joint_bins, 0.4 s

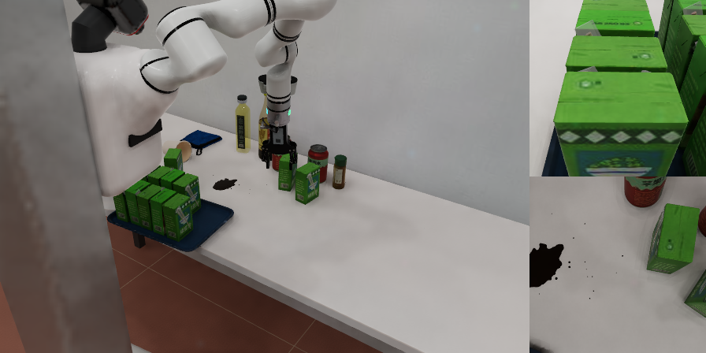R joints 84 62 -9 90 105 -31 -148, 372 -217 150, 17 5 -98, 34 -94 1, 55. L joints -21 -88 157 50 31 49 -45, 195 148 14, 0 -72 -69, -100 1 0, 0. Camera -659 -744 788, 75 42 -51, 49 -87 0

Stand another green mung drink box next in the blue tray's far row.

131 138 126 94 158 110 152 229 128 128 128 128 128 128 128 0
